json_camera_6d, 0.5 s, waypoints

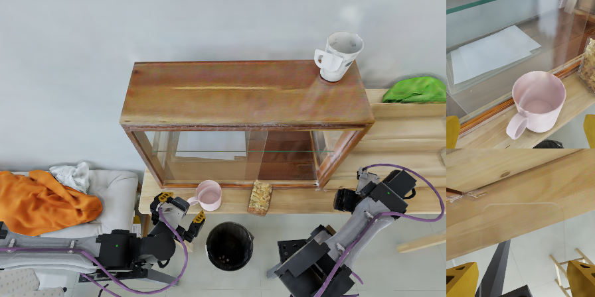R 395 172 800, 16 20 97, 94 25 -21, 65. L -107 161 749, 45 -56 70, 86 48 -18, 92. Camera 889, -3 -49 -87
{"right": {"position": [0.395, 0.172, 0.800], "rotation": [0.286, -0.946, 0.153, 0.945, 0.252, -0.209], "gripper": 0.065}, "left": {"position": [-0.107, 0.161, 0.749], "rotation": [0.231, -0.682, -0.694, 0.861, 0.475, -0.180], "gripper": 0.092}}

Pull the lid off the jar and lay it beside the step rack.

{"right": {"position": [0.455, 0.175, 0.854], "rotation": [-0.045, -0.999, -0.014, 0.998, -0.044, -0.054], "gripper": 0.054}, "left": {"position": [-0.150, 0.149, 0.749], "rotation": [0.132, -0.736, -0.664, 0.898, 0.373, -0.234], "gripper": 0.093}}
